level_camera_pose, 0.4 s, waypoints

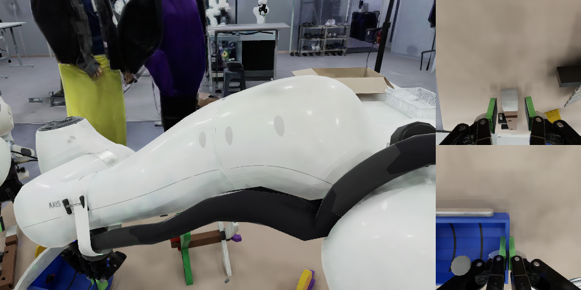R -245 525 458, 0 100 -1, 97 0 -26, 5. L -544 541 664, 22 87 -45, 90 0 44, 41. Camera 567, -1 44 90, 100 2 0
R439631364500600499597500474005 L364635416522587455590500544041

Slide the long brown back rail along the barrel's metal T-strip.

R439631364500600499597500474000 L364638415522587455590500544040
